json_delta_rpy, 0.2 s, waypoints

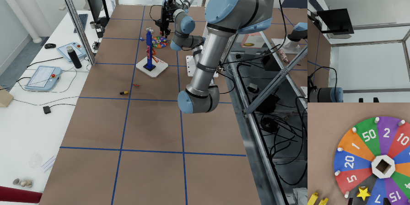R 328 -366 72, -1 1 -100, 66 -75 -1, 49. L 337 9 532, 35 -94 -5, -3 -7 100, 18. Camera 383 1114 1006, 2 -57 -82, -100 -4 0

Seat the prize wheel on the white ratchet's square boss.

{"right": {"position": {"x": 42.8, "y": 6.3, "z": -2.3}, "rotation": {"roll": -5.0, "pitch": 6.4, "yaw": -19.6}, "grip": 0.74}, "left": {"position": {"x": -0.1, "y": 0.2, "z": 0.0}, "rotation": {"roll": -0.1, "pitch": 0.1, "yaw": 0.0}}}
